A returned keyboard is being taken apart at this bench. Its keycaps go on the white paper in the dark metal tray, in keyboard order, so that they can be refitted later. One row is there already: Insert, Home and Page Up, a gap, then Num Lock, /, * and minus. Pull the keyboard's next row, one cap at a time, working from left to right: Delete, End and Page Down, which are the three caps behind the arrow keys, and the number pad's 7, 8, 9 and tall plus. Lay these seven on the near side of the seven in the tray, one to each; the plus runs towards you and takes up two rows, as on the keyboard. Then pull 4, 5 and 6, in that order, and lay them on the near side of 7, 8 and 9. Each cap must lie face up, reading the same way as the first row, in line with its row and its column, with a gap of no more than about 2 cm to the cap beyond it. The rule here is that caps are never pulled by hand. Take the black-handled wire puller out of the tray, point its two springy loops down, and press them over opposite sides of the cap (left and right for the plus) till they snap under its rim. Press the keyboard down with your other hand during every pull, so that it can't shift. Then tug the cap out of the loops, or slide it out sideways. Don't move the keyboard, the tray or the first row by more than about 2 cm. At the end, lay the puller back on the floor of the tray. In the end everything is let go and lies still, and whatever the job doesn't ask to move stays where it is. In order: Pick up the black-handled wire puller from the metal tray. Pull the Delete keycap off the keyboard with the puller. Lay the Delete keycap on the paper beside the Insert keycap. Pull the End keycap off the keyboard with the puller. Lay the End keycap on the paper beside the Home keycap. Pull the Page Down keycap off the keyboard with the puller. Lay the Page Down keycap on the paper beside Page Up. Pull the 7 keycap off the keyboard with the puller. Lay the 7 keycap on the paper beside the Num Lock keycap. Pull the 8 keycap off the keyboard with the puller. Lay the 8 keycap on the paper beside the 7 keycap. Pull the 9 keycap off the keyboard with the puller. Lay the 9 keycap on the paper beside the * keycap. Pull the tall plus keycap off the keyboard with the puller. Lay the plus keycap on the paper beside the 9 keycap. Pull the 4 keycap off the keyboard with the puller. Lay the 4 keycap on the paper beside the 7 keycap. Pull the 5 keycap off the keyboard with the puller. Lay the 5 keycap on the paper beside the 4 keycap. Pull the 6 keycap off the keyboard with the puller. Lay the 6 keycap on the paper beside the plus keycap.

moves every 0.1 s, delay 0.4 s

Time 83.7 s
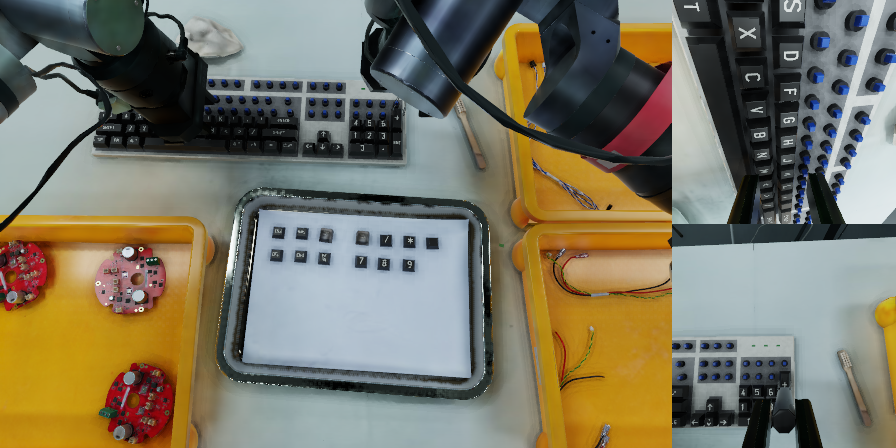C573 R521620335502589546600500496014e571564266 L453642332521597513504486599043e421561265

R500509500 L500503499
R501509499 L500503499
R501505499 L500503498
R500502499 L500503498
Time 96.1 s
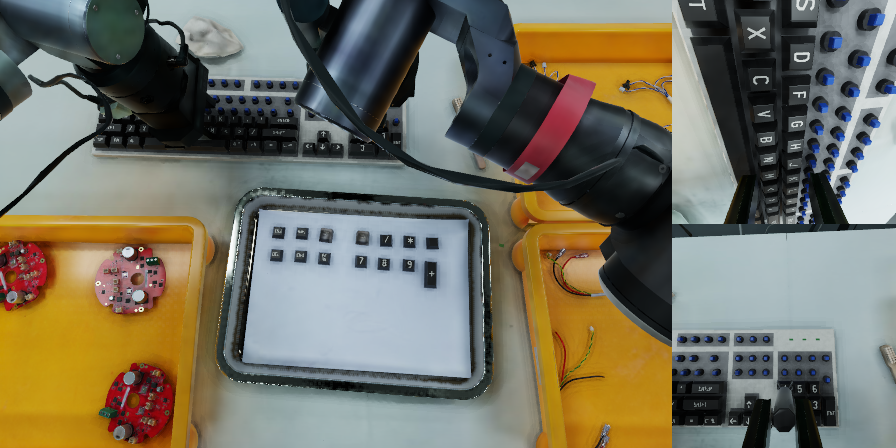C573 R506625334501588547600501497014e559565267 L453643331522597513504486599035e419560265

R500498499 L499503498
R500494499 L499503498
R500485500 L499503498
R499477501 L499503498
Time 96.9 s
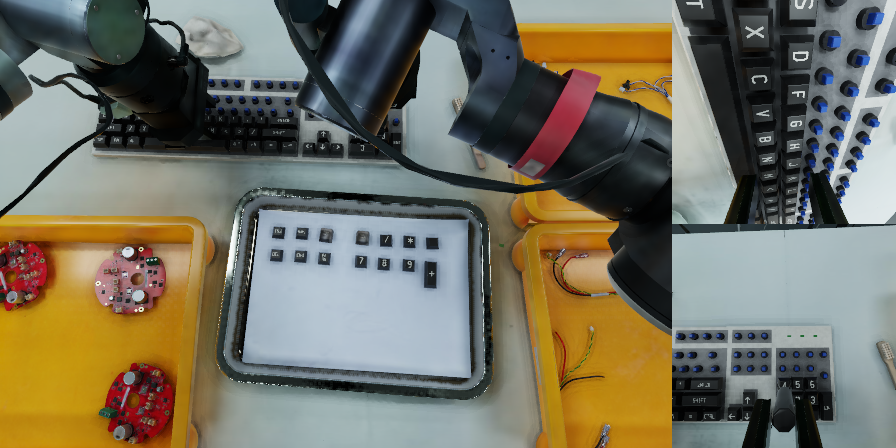C573 R507622333502589546600500496014e561564268 L453643331522597513504486599035e419560265

R504503448500500511490 L501478496
R504505440501501513490 L503472493
R504508432500501514490 L511480481499501500500
R503509428500500515490 L518489471
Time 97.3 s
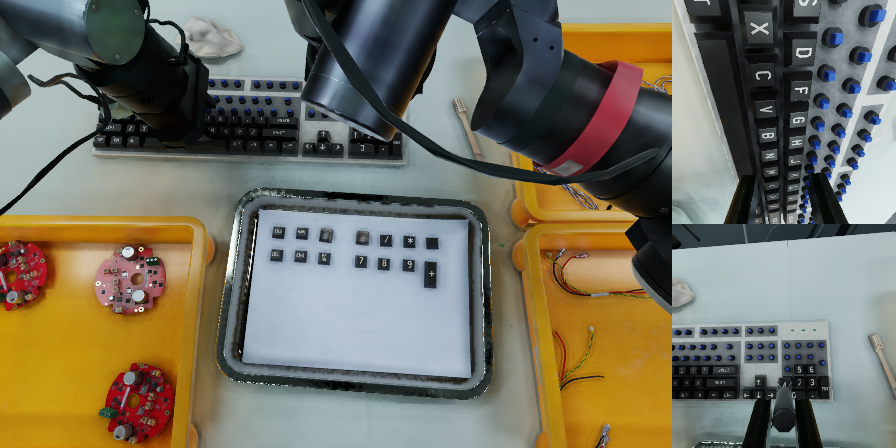C573 R506614324495588547600508495014e568565264 L453641330522597512504487599035e417559264

R504509430500501514490e532518437 L526496457497501499500
R503508430500501514490e530513432 L529498450496502499500
R502506438500501513490 L534499444496502499500e497517481
R503507444499500511490 L537498441496502499500e502521480
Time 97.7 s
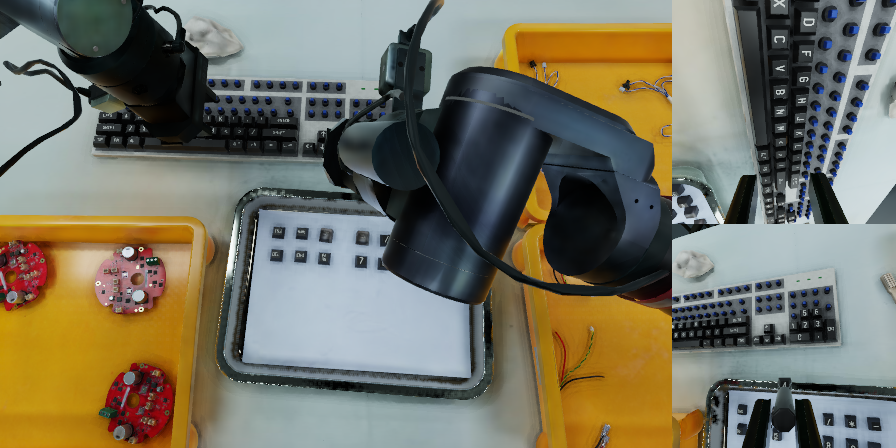C573 R508615301480585548596526494014e581573250 L458632325522597512504487599035e412558262

R502505460499500508490 L541498439496502498500
R502504472499500505490 L540497439496502498500
R500500487 L538498442496502498500
R500500494e500500491 L535498447497502499500
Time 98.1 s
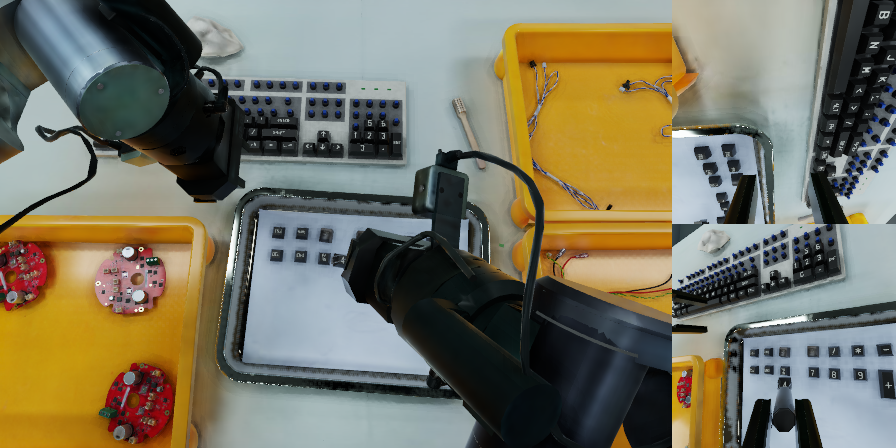C573 R509618273463578550588546493014e594576225 L473631301524597506506493600035e410563255

Re498501495 L530503455497501499500
R498499499 L527507462498501499500e518520484
R498499499 L518514476e516517485
L514518486498501499500
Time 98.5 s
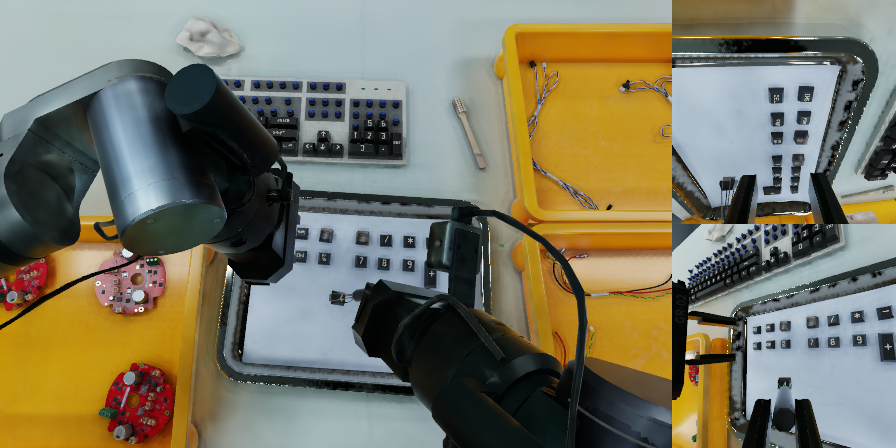C573 R510619266460577550587549493014e598575216 L489630278526597500507498600035e414571249

L507518495
L505516498
L502509499
L500503499
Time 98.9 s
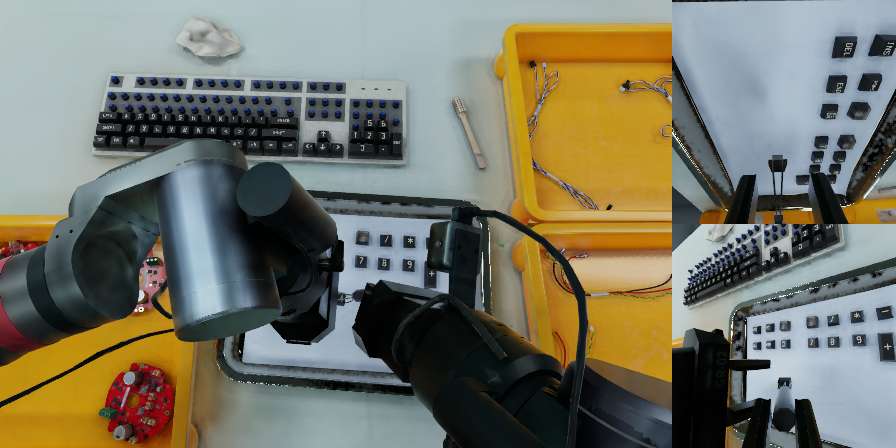C573 R510619266460577550586550493014e598575215 L498635267528596498509500600035e420577245

hold
hold
L500500500500499500465
L500500500500499500465
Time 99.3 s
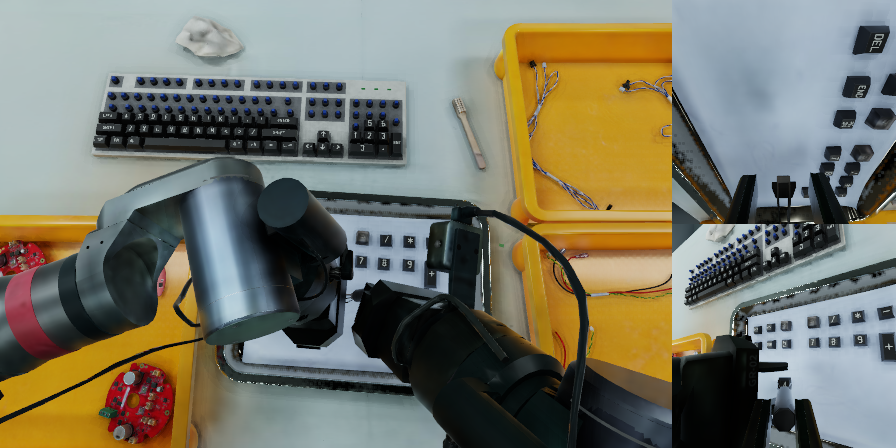C573 R510619266460577550586550493014e598575215 L500639266528596497509500600035e422578244

L500500500500500500480
L500500500500500500484
L500500501500500500484
L500500500500500500484
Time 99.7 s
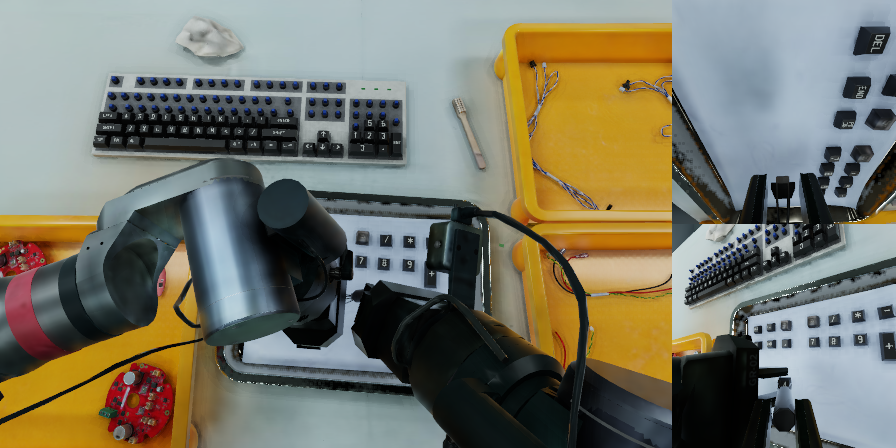C573 R510619266460577550586550493014e598575215 L500639266528596497508500600018e422578244

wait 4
R502497500 L499502500
R503494500 L497504501
R506491500 L494507501
R507487501 L491511501
R511490507500500497490 L496508501
R513492513500500495490 L498506501
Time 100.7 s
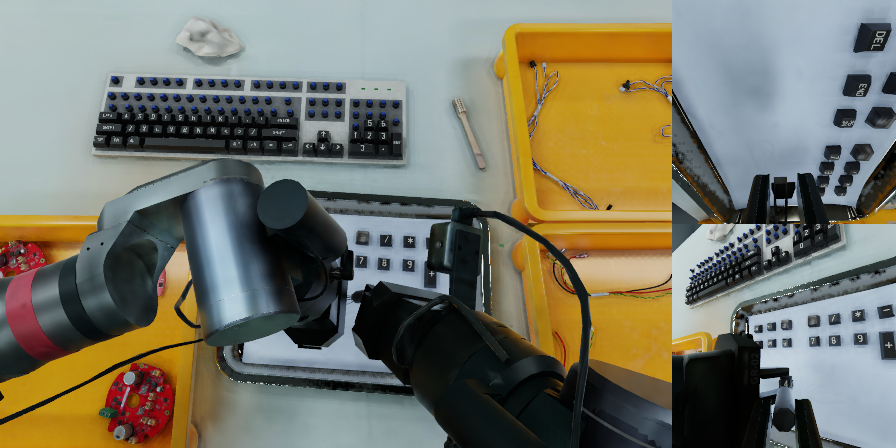C573 R510619266459577549586550493014e598575215 L500639266528596497509500600016e422578244

R521492525501499490490 L505504504
R528494531500498485490 L512502507
R534493541500498481490 L518500510501500501490
R538493547500498478490 L519501511
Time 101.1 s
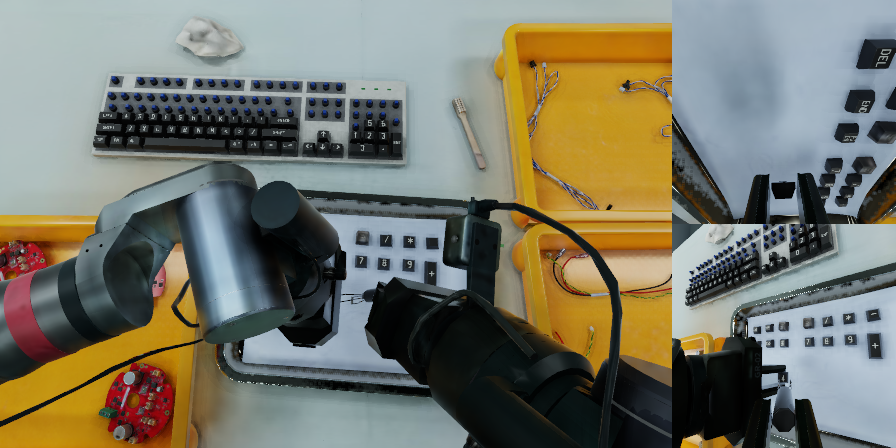C573 R514614267462579549588547492014e600573219 L498642267528596497508500600016e422578244

R538492548501499479490e494490538 L516505509
R534492544501499481490e495489532 L511508507
R524495530500500487490 L506511503
R516496521500500492490 L502511501
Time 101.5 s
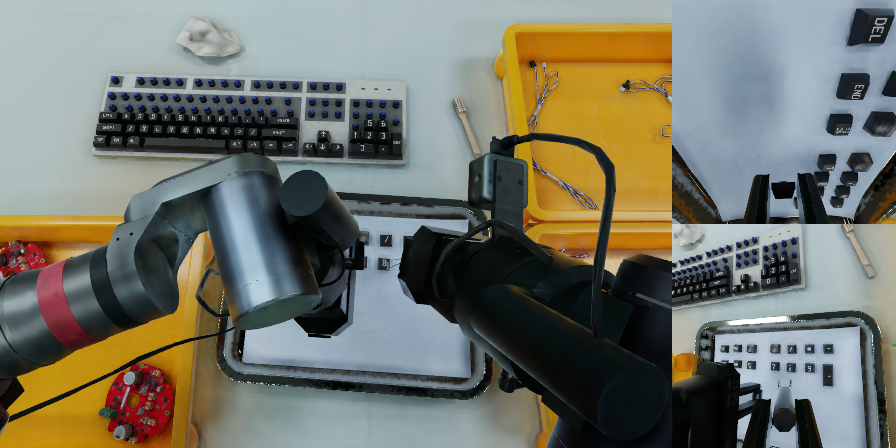C573 R528613282483587546598522495014e600570233 L504643271527596498508500600016e427579246

R509499510500500495490 L500510500
R504498505 L500508499
R501499502e503493506 L500504499
Re503493506
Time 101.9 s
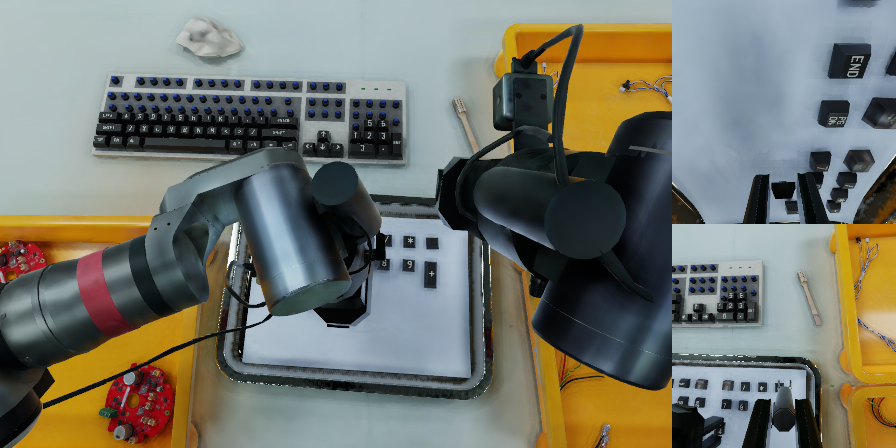C573 R538611294500589545600502497014e598566244 L507647273527596498508500600016e431580247

R501499502
hold
hold
hold
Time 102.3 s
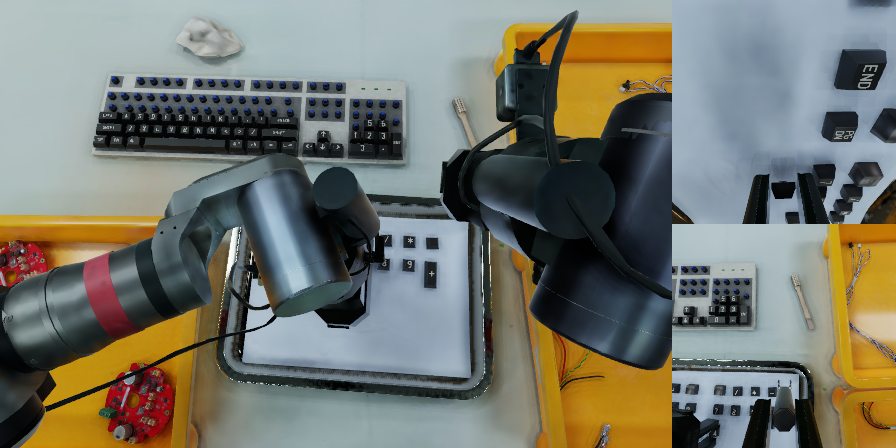C573 R539610295502589546600500497014e598565246 L507649272527596498508500600016e432580247

hold
L500500500500500501514
L500500500500500501506
hold
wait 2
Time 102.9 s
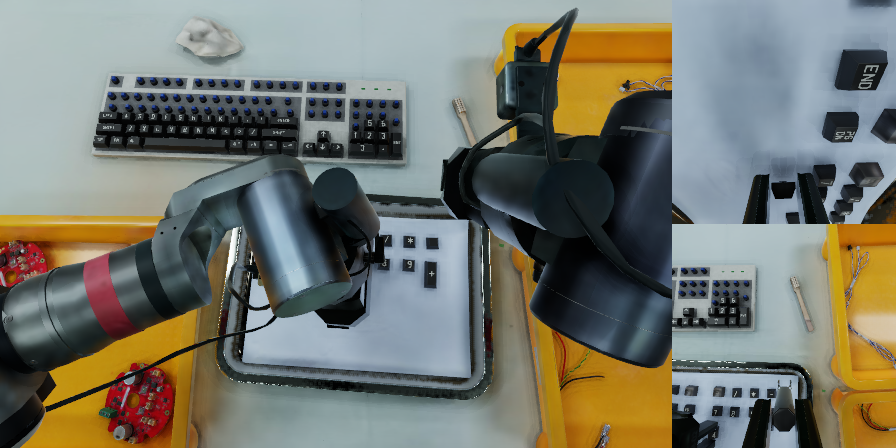C573 R539610296502589546600500496014e598564247 L507649272526596498508500600017e432580247

hold
hold
R499500502 L500494500
R497501504 L500487500
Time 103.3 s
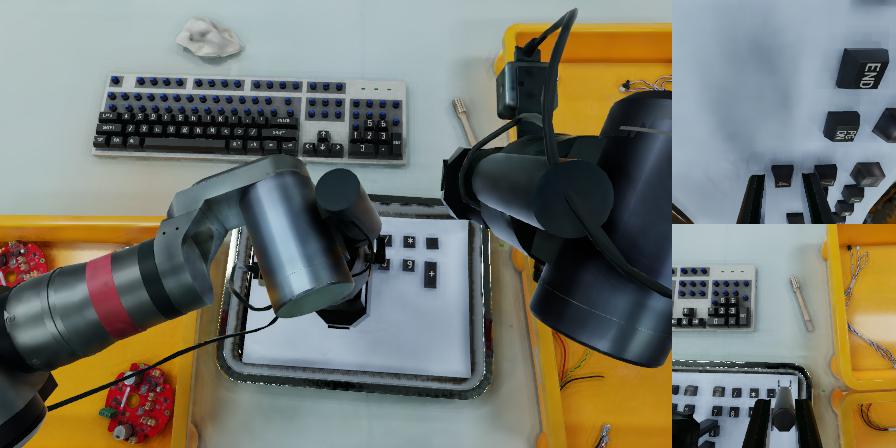C573 R539610296502589546600500496014e598564247 L507649272526597498508500600023e432580247

R488502516 L499479502
R479503527e481499523 L497475504
R470503539e471498531 L489480514
R466503546 L481486523502500500500
R463504549 L469492534503499501500
R462505549 L464495540503499501500
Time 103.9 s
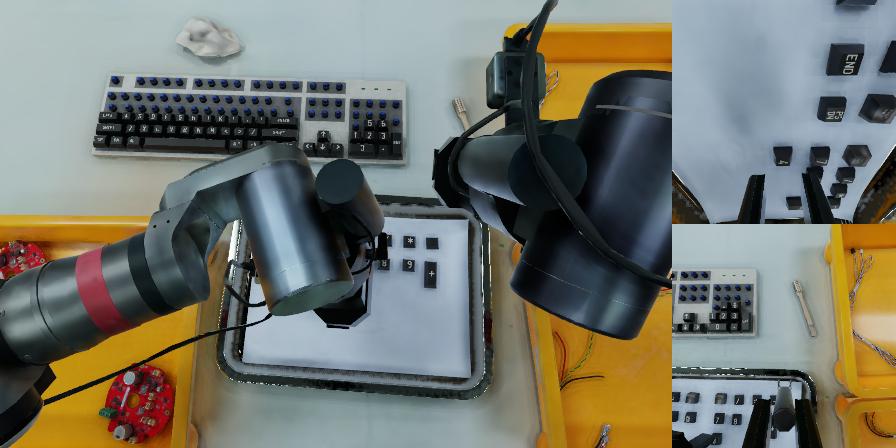C573 R536611300502589546600499496014e594565251 L507643272525597498508500600023e431579248

R466507543 L456497548504498501500e480489504
R471509537 L453496552504498501500e482489504
R481511524 L450497553503497501500
R488511513 L450496555504498501500
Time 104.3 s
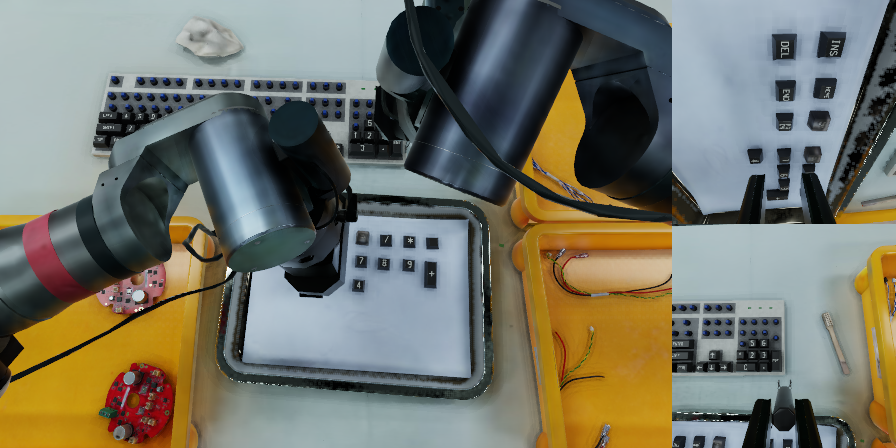C573 R520614322502589546600499496014e578563263 L495637285525597501508497600023e424574252

R495509505 L452495554504498501500
R498505501 L454495551504498501500
R499503500 L460499545503498501500
R499502499 L464503540503498501500
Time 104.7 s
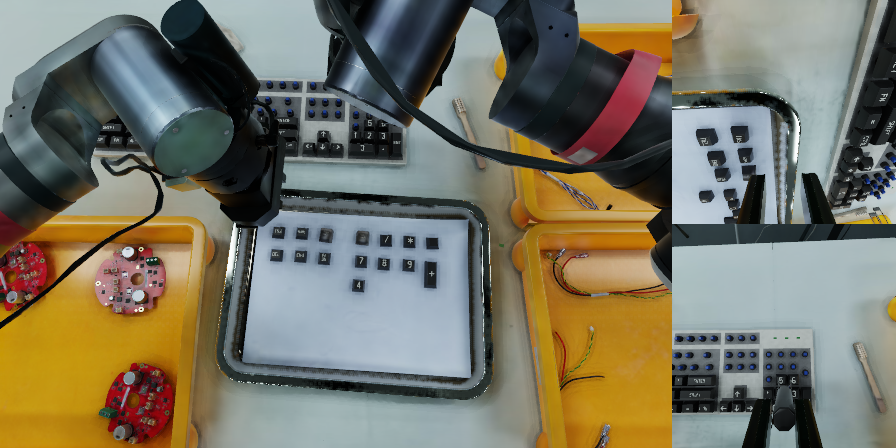C573 R512618333502589546600500496014e566562269 L475636307523597506507492599023e417568255

L475508529
L484511520
L494512509
L499510504e507506499
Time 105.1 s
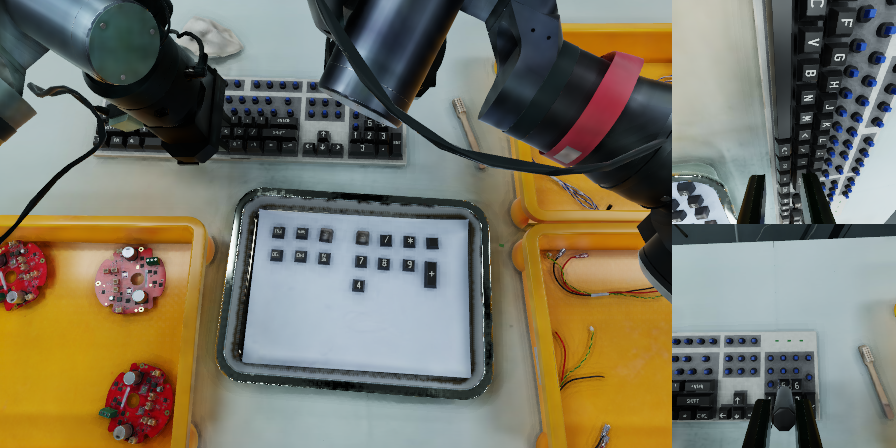C573 R511619334502589546600500496014e565562269 L459636324521597511506488599023e416563260

L502506500
L501503499
hold
hold
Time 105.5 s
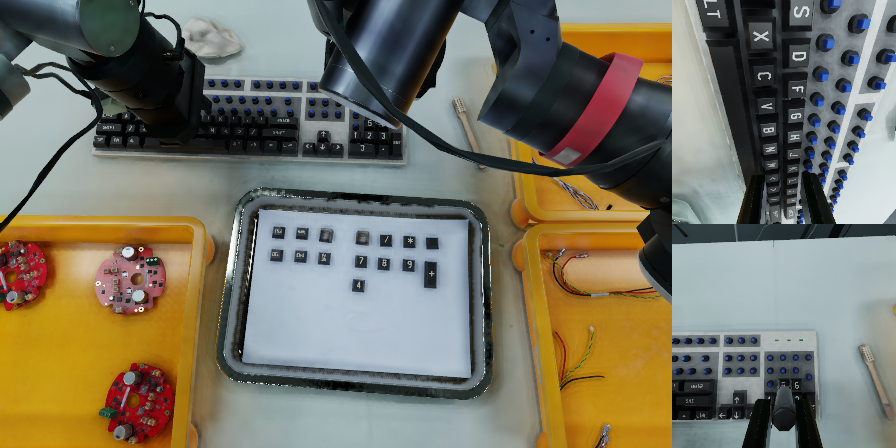C573 R511620333502589546600500496014e565562269 L453641331521597512505486599023e419562263

hold
hold
R500501500 L500501500501500500511
R500503500 L500502500501500500511
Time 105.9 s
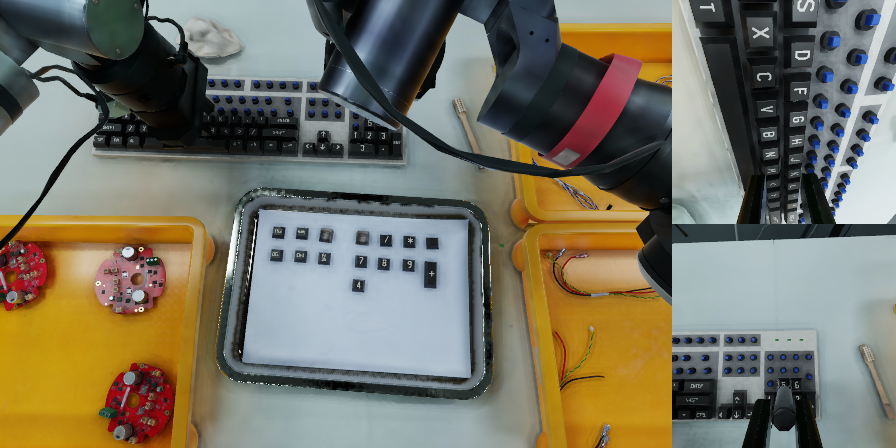C573 R511620333502589546600500496014e565562269 L453642331521597512505487599023e421563263

R500506499 L499504500500499500507
R501508499 L499505500
R501510500 L500504500
R501510501 L500503500
R501509500 L500503499
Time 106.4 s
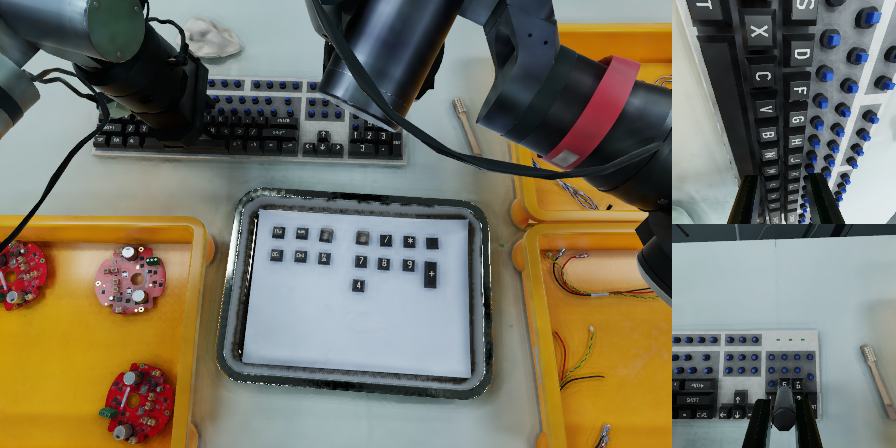C573 R511621333502589546600500497014e564563268 L453643331521597513504486599033e421563263

R501508500 L500503499
R501507499 L500503499
R501503499 L500503498
L500503498
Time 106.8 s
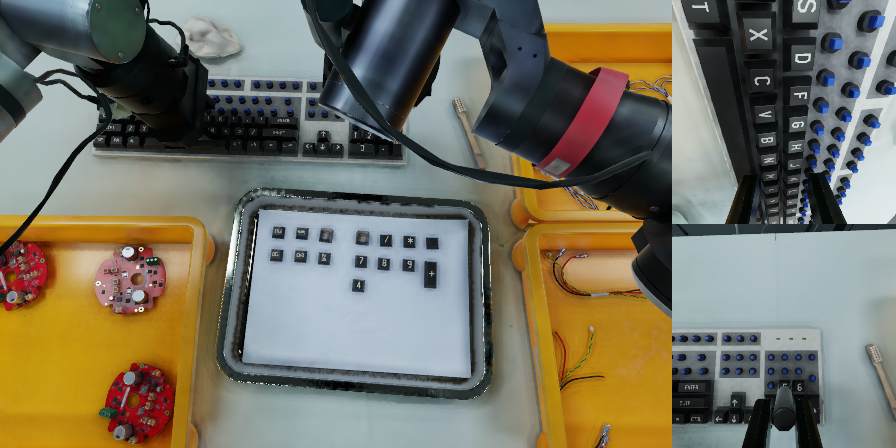C573 R511624333502588547600500497014e564564268 L453643331521597513504486599033e421563263

L500503498
R501498500 L500503498
R501495500 L500503498
R501486500 L500503498
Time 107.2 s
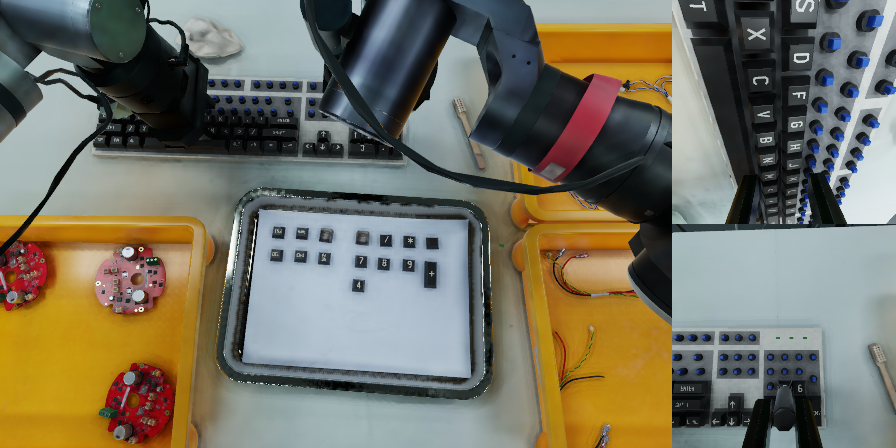C573 R511625333502589546600500497014e564564267 L453643331521597513504486599033e421563263

R500477502 L500503498
R500473499501500502490 L500503498
R500475493500500503490 L500503498
R500485477500501506490 L500495498
R500493464501501509490 L500487498
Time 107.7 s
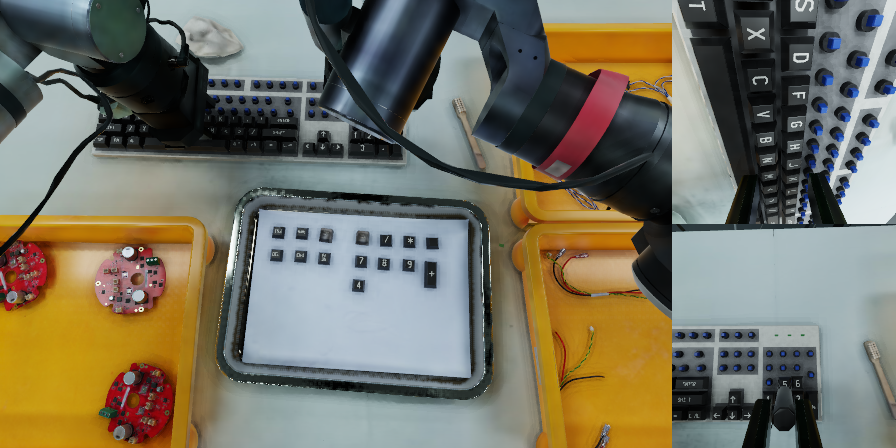C573 R511621333502589546600499496014e565563268 L453643331521597513504486599033e421563263

R501502449501501511490 L501477496
R500505442501501512490e529526459 L503472493
R500508434500501513490e529527449 L512480481499501499500
R500507431500502515490 L519490470498501499500
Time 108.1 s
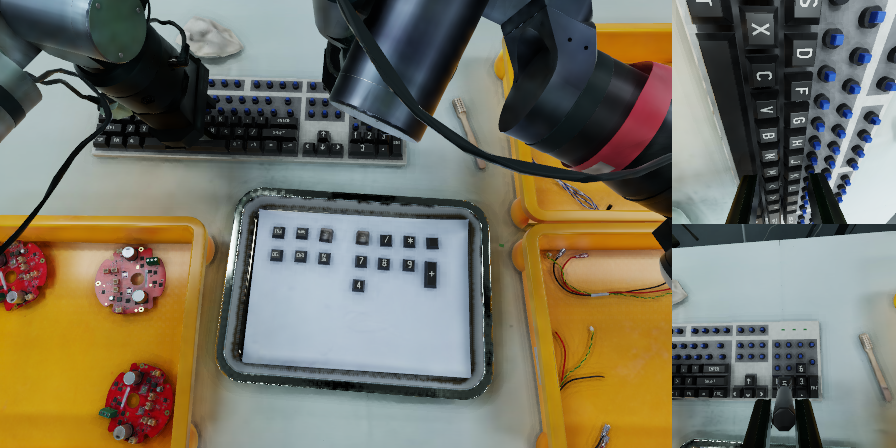C573 R510614323495588546600508496014e572565264 L453641331521597513504486599033e419563262

R500508431500501515490 L526497457497502499500
R500508432500501514490 L531498450497502499500
R501507440500501512490 L536499443496502499500
R500507446499500511490e520499439 L538498440496502499500e505521476
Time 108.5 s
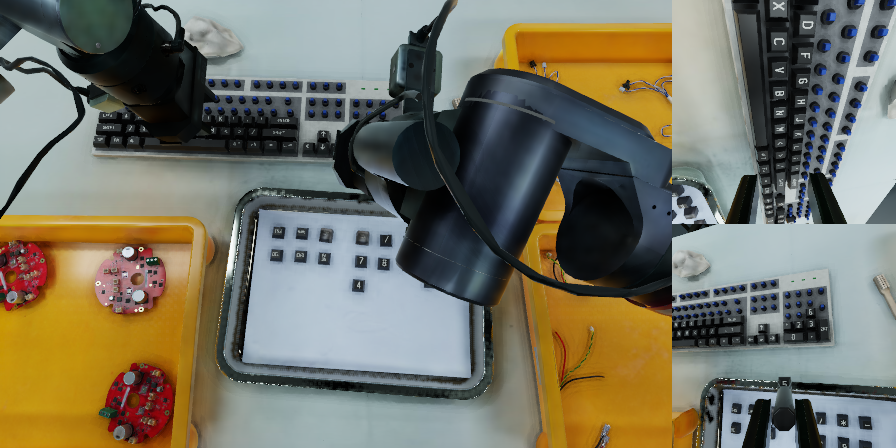C573 R510616297478585549596528494014e584574246 L459632323522597511504488599033e415563259

R501505461499500508490e513497453 L541498438496502498500e510523475
R501504473499501505490 L542497439496502497500
R501501489 L538497442496502498500
R501501496 L536497446496502498500
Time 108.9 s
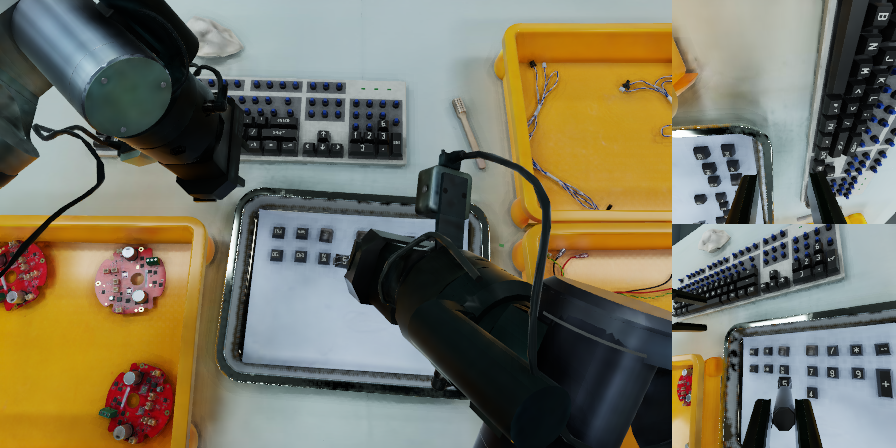C573 R510618273462578550588546494014e594576224 L473631301523597506506492600033e413569251

L531503455497502498500
L528507462
L520514475
L514518485498501499500
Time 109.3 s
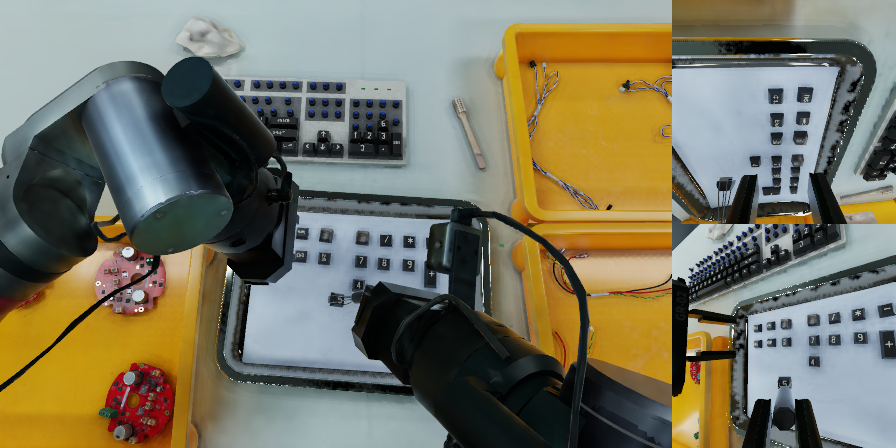C573 R510619266459577549586550493014e597575214 L489629278526596500507498600033e418577243

L507518493
L505515497
L503509499
L501503498
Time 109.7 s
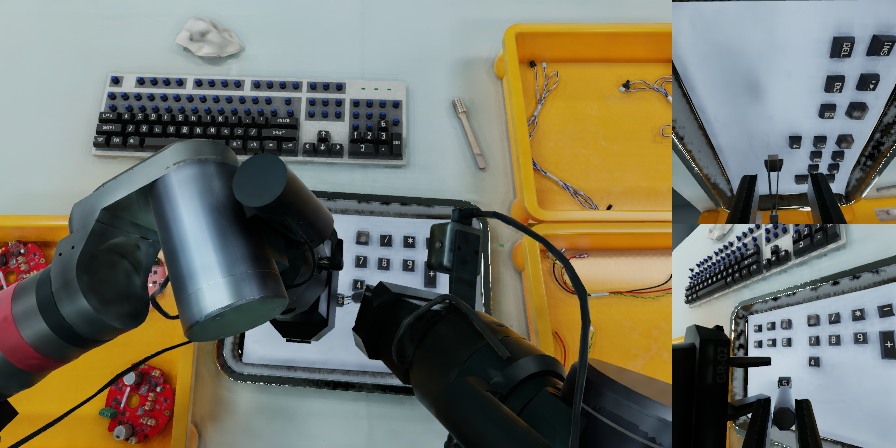C573 R510619266459577549586550493014e597575214 L498635267528596498508500600033e423581239

hold
hold
hold
hold
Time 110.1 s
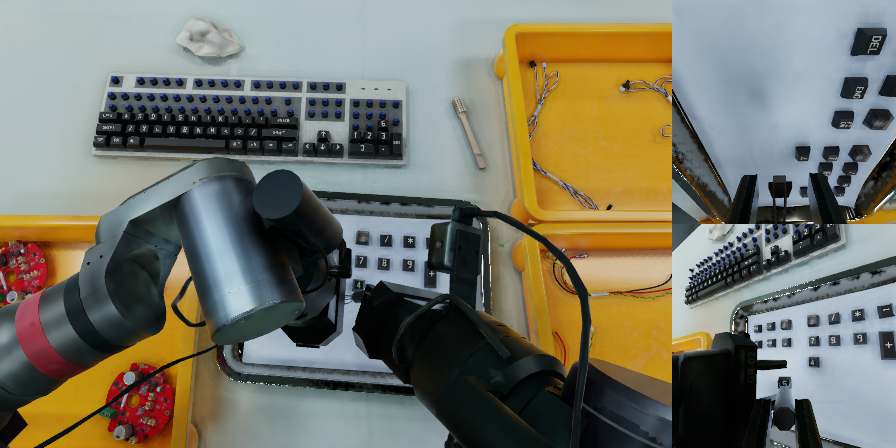C573 R510619266459577549586550493014e597575214 L499638267528596497508500600033e425582238

L501500500500500500466
L500500500500500500466
L500500500500500500481
L500500500500500500484
L500500500500500500484
L500500500500500500484
